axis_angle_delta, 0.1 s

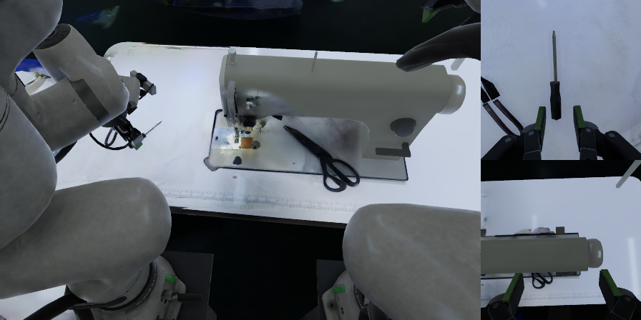R 351 -289 399, 48 -1 -88, -3 -100 0, 91. L 349 327 32, 7 -6 -100, -60 -80 1, 38. Camera -105 0 723, 51 6 -86, 6 -100 -3

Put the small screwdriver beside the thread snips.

left position: 0.8 0.1 -1.4; rotation: 0.51 -0.86 0.02 0.8; gripper: 3.8
